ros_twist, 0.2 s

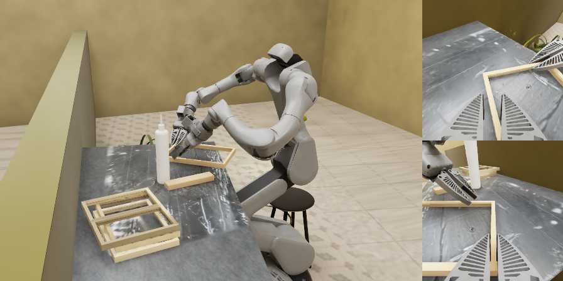R 414 -323 20, 52 69 -50, 80 -60 0, 13. L 445 -149 39, 42 -55 -72, -79 -61 0, 37. Camera 914 1629 780, -32 -88 -34, -94 34 0

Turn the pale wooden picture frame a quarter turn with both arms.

right_twist: {linear: {x: -0.004, y: 0.002, z: -0.003}, angular: {x: 0.00, y: 0.00, z: 0.00}}
right_gripper: {position: 0.000}
left_twist: {linear: {x: -0.001, y: 0.000, z: -0.035}, angular: {x: 0.00, y: 0.00, z: 0.00}}
left_gripper: {position: 0.037}
